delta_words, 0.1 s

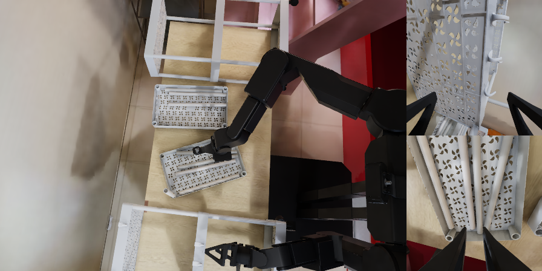R 69 1172 236, -2 99 -11, -15 11 98, 23. L 40 1095 -115, -92 38 10, -38 -92 3, 99. Camera 1285, 0 97 26, 100 0 0

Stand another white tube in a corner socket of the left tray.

R right 10 down 18 away 23 tipaway 3 cw 3 tipright 6 open 1 L open 1
